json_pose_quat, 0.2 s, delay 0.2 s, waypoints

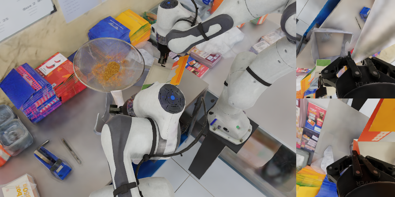R 360 -253 193, 0 0 -100, -42 91 0, 2. L 222 134 369, 53 4 -85, 59 70 40, 31. Camera -115 354 1098, 37 -38 -85, -72 -69 0
{"right": {"position": [0.360, -0.253, 0.193], "rotation": [0.002, 0.216, -0.976, 0.000], "gripper": 0.002}, "left": {"position": [0.222, 0.134, 0.369], "rotation": [0.248, 0.368, 0.887, 0.125], "gripper": 0.031}}

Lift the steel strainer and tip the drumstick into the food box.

{"right": {"position": [0.365, -0.244, 0.194], "rotation": [0.000, 0.211, -0.977, -0.003], "gripper": 0.000}, "left": {"position": [0.212, 0.123, 0.369], "rotation": [0.265, 0.376, 0.868, 0.188], "gripper": 0.000}}
